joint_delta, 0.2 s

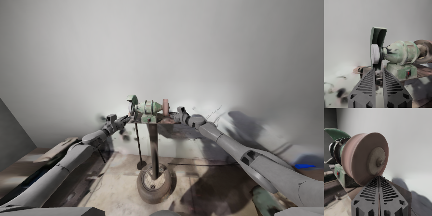R joints -34 -28 -38 -75 31 -10 12, 687 -44 77, 82 54 -18, 56 -81 14, 0. L joints 69 42 3 -93 -42 6 -12, 599 320 87, 96 -28 -7, -28 -96 0, 25. Base. Camera -111 23 490, 91 1 -41, 0 -100 0

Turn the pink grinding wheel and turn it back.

R474481507449502485483500 L500500500500500500500501 B500500500
